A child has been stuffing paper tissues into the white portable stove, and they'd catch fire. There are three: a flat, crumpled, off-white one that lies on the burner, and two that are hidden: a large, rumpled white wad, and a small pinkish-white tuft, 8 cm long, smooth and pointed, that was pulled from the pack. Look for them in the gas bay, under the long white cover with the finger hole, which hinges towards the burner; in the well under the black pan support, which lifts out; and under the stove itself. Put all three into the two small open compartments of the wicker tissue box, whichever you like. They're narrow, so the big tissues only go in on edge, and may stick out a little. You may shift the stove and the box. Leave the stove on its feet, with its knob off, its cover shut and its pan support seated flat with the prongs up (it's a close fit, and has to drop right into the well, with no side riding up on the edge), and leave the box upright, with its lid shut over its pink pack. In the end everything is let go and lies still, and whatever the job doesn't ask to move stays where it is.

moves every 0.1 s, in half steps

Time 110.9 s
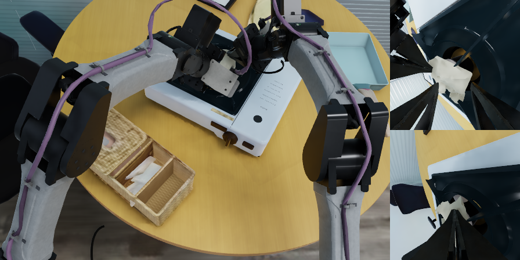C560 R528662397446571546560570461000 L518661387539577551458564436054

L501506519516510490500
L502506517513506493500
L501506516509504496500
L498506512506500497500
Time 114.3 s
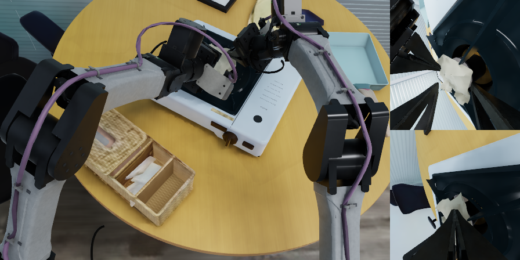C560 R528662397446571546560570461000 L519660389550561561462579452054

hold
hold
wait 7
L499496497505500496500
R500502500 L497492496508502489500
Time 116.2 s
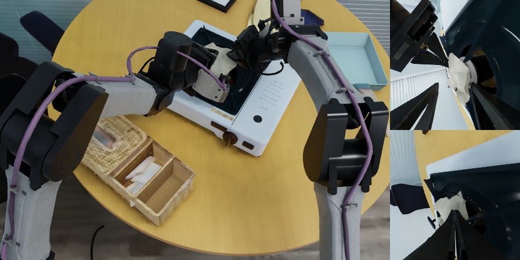C560 R528664397446571546560570461000 L518658389559542568474591466054

R496494495 L505484503507504490500
R496494495 L506482505508504489500
R496496495 L506484505506504489500
R495496497 L506484505505504491500
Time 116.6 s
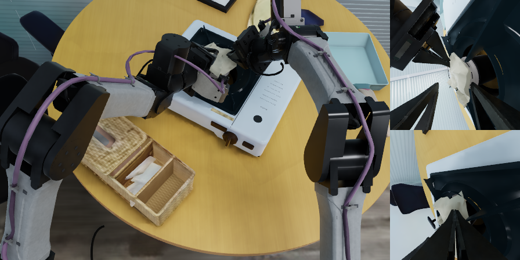C560 R528663397446571546560570461000 L518657390561539569476592469054

R496496498 L505484503504504493500
R496496498 L505486503503504495500
R498496499 L505486503501504494500
R498496499 L505486503501504494500
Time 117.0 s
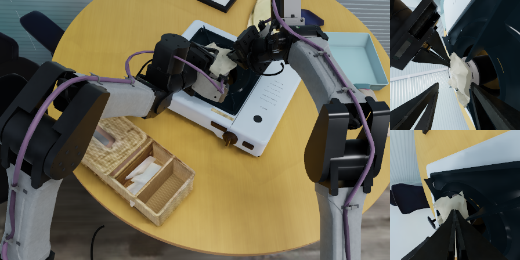C560 R528663397446571546560570461000 L518657390562539569477592469054

L505486503503502495500
L504486502
L504486502
L504488502
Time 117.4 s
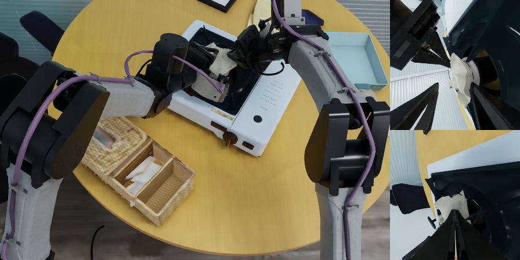C560 R528663397446571546559571462000 L518657390562538568478592469054

L504488502
L504490502
L502492501
L502492501
L502492501
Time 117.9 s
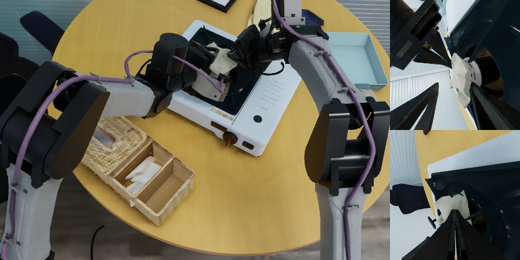C560 R528663397446570546559571461000 L519656390563537569478593470054

L502494501
L502494501
L502494501
L502494501
L502494501
L500496500
L500496500
L500496500
L499496502
L499496502
L501496503
L504498505
L506498505
L507500508501500498500
L507502508502500496500
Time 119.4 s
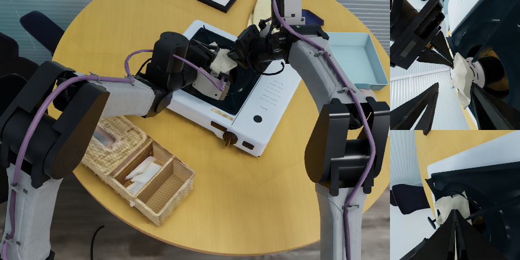C560 R528663397447571547559570461000 L519655390563536569479593471054

L506506510
L505510507
L503510506
L503510504
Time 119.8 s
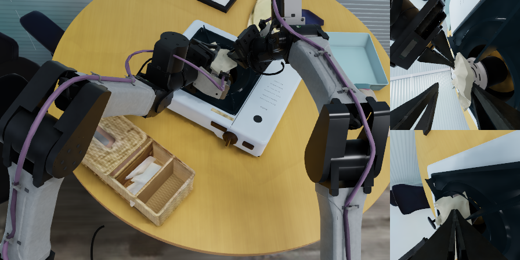C560 R528663397447571547559570461000 L519655391563535569480594471054

L503510504
L503510504
L503510504
L502506501
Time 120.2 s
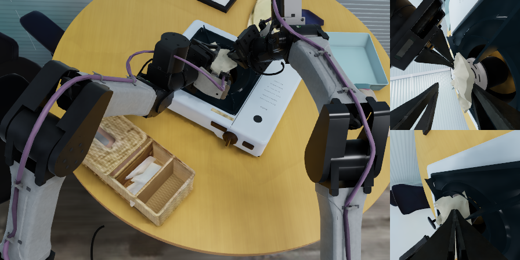C560 R528663397447571546559570461000 L520656391563535569480594471054

L500504500
hold
hold
L499506497500500500495
L498510495500500500495
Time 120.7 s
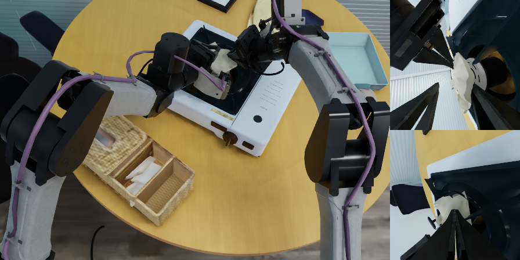C560 R528663397447571546559570461000 L520656392563535569480594471051

L497514492502500501490
L494518490502500501490
L492522489500500500490
L491526486500500500490
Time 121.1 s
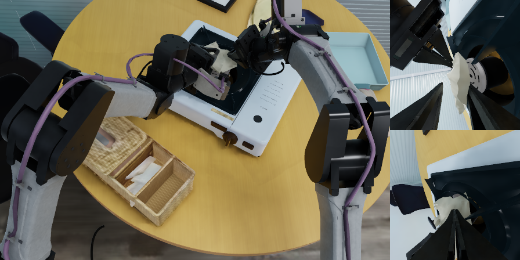C560 R528663397447571546559570461000 L520657391564533570481594473037

L490528485500500500490
L490530485500500500490
L491526486497500501490
L494522490497500501490
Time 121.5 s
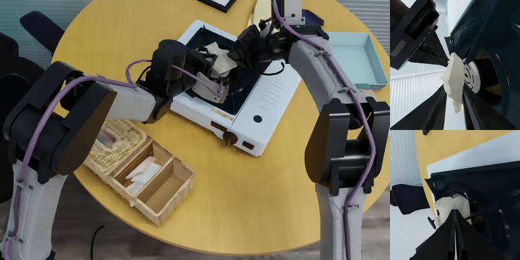C560 R528663397447571546559570461000 L519658391564532570482595474023

R505480496 L494520490496500503490
R508460493 L494518490496500503490
R523442478501504498500 L494516490496500503491
R535420468505510498500 L494516490496500503492
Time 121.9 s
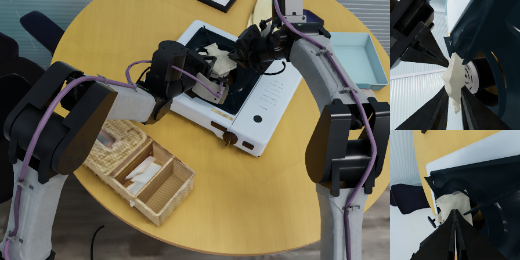C560 R529660394447572545559569459000 L519659390564532570482595474017

R551418459506516497500 L493514492496500503495
R561432462507520495500 L495514493496500503495
R559454474507520495500 L497514494496500503505
R541484490505514496500 L497514492
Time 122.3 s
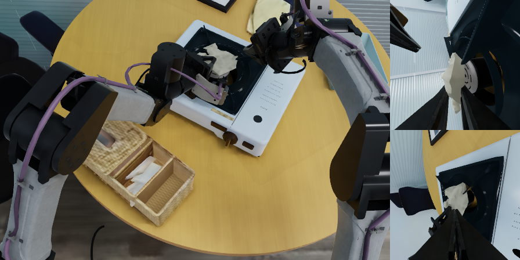C560 R536648387451571551557570458000 L519659390564531570483595475017

R533498493503512495500 L497514494
R529500493502512496500 L496514495495500504500
R529494488504512497500 L497512496495500504500
R531480493506512497500 L497512496495500504500
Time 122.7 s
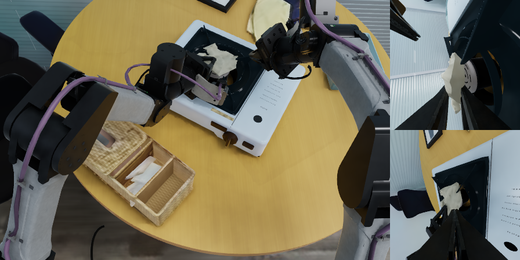C560 R539649384454572552556569454000 L519659390564530571483595475017

R528476499509512496500 L497512496495500504500
R525480500506510497500 L497512496
R523488499505510496500 L497512496
R524494497504510497500 L497512496
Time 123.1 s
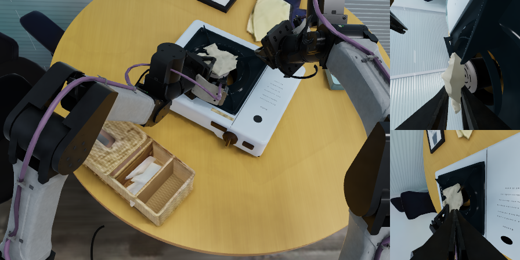C560 R541645384456571555556570455000 L519659390564530571483595475017

R522496496504508497500 L496512498
R519496499504508497500 L497510496
R515494506504506497500 L497508496
R512496507504506497500 L499510497
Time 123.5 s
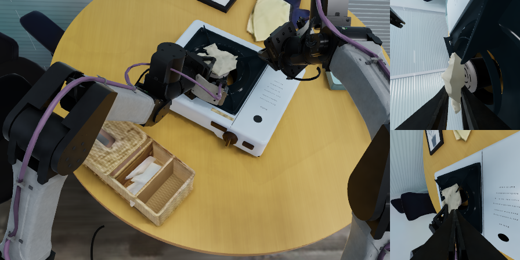C560 R542645383457571555555570454000 L519659390564531570482595474017

R511498506 L498510499
R511498506 L498508499
R511498506 L498508499
R509498505 L498508499
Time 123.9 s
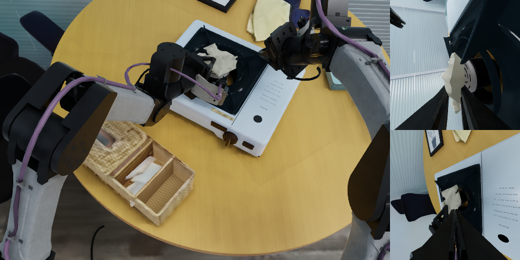C560 R543645383458571556555569454000 L519659390564531570482595474017

R507498504 L498508499
R504498502 L498508499
L498508499
L498508499
